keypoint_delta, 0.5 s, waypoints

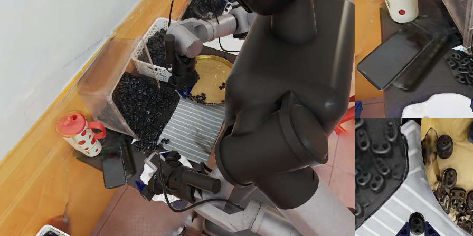R 32 822 606, 0 100 0, 92 -1 38, 15. L -100 762 264, -71 54 45, 55 3 83, 103. Camera 879, 0 86 51, 100 0 0

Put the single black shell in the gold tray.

R554532565512499514488500484
